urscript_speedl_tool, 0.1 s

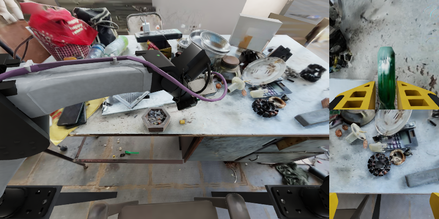R 475 129 257, -1 86 51, 100 0 1, 93. L 100 352 296, 45 81 37, 21 30 -93, 17. Camera 440, 0 82 58, 100 0 0

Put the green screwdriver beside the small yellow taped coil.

speedl(in_tool([0.000, 0.000, 0.000, 0.00, 0.00, 0.00]), a=5) # right
rq_move(0) # right
speedl(in_tool([-0.013, 0.040, 0.103, -0.02, -0.02, 0.05]), a=5) # left
rq_move(255) # left
